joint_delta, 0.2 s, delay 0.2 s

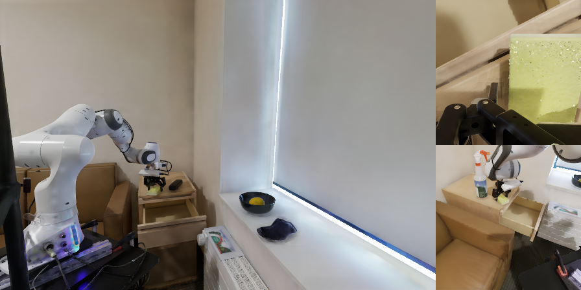R joints 34 63 -22 -77 30 138 -17, 708 217 8, 7 2 -100, -29 96 0, 89. Camera -382 -806 542, 89 44 -14, 45 -89 2

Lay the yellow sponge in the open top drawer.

R500500500500500500500456
